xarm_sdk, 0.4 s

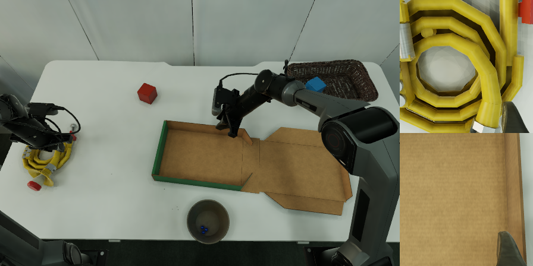R 406 -55 87, 5 49 -87, 99 -13 -2, 29. L 326 451 83, 6 0 -100, -4 -100 -1, 29. Camera -1 17 750, 49 -1 -87, -2 -100 0
right.set_servo_cartesian([405.8, -55.4, 87.1, -178.7, -29.6, 81.6])
right.set_gripper_position(249)
left.set_servo_cartesian([326.0, 451.5, 82.7, -179.6, -3.3, -2.4])
left.set_gripper_position(245)

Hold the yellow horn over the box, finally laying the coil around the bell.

right.set_servo_cartesian([405.9, -55.5, 87.1, -178.7, -29.6, 81.6])
right.set_gripper_position(257)
left.set_servo_cartesian([334.0, 510.5, 83.5, -179.9, -3.4, -1.5])
left.set_gripper_position(256)
